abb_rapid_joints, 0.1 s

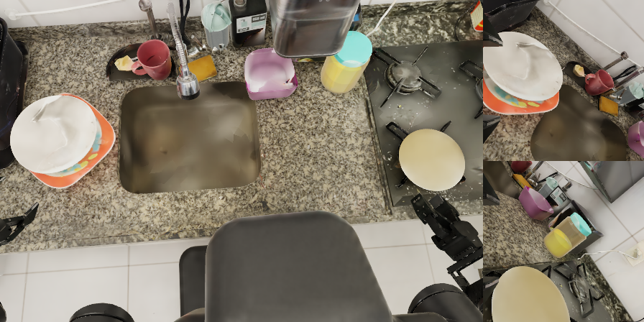R joints 52 -1 -50 -136 -58 44 35, 252 -378 135, 91 30 -30, 6 -79 -61, 73. L joints 37 20 59 -136 -6 15 -75, 297 466 227, 77 -25 -59, -60 -62 -51, 70. Camera 96 39 957, 31 -2 -95, -7 -100 0
T_ROB_R: MoveAbsJ [52.1,-1.0,-50.0,-136.2,-57.6,44.4,34.5], vmax, fine, tool0;
T_ROB_R: g_MoveTo 72.9;
T_ROB_L: MoveAbsJ [37.0,20.2,59.0,-135.5,-6.0,15.4,-74.8], vmax, fine, tool0;
T_ROB_L: g_MoveTo 69.8;

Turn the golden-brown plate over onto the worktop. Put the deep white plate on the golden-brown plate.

T_ROB_R: MoveAbsJ [49.0,-0.8,-51.5,-123.9,-73.2,46.3,32.8], vmax, fine, tool0;
T_ROB_R: g_MoveTo 46.1;
T_ROB_L: MoveAbsJ [37.6,24.2,55.2,-123.0,-12.2,-9.2,-68.4], vmax, fine, tool0;
T_ROB_L: g_MoveTo 42.9;
